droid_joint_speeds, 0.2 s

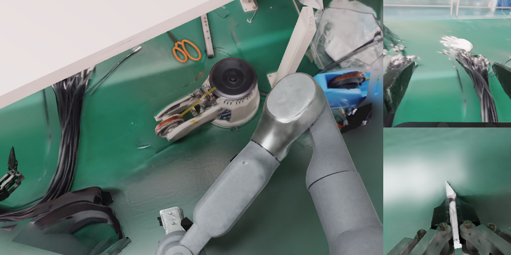R joints 19 78 -80 123 153 35 83, 236 34 12, 19 -2 -98, -11 -99 0, 10. L joints 73 -48 -49 -119 -45 35 11, 540 335 236, 93 -26 -28, -27 -96 2, 88. Camera 116 46 1174, 31 -13 -94, -38 -92 0

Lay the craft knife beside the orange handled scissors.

[0.17, -0.04, 0.19, 0.08, 0.12, -0.08, 0.13, 1.00, 0.00, 0.00, 0.00, 0.00, 0.00, 0.00, 0.00, 0.00]
